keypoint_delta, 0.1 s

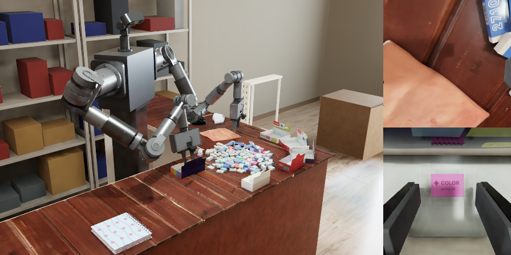R -10 815 1735, 17 96 -21, -76 -1 -64, 37. L 253 779 2132, 0 100 -1, -35 -2 -94, 80. Camera 858, 0 34 94, 100 0 0

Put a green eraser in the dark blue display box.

R509469512498502518503501501 L500498498
